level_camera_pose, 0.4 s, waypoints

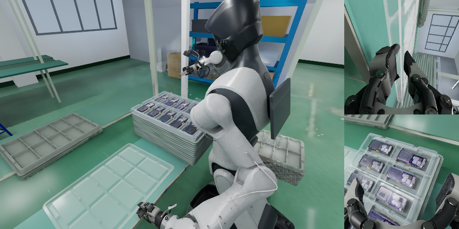R 61 351 1060, -88 47 11, 20 15 97, 121. L -138 712 366, -77 29 57, -24 -96 18, 6. Camera 764, 0 54 84, 100 0 0
R515588515412547511520515597121 L465678342423529557476404518006

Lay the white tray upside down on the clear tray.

R515588515412547511521515597121 L464660342419505559496400503000
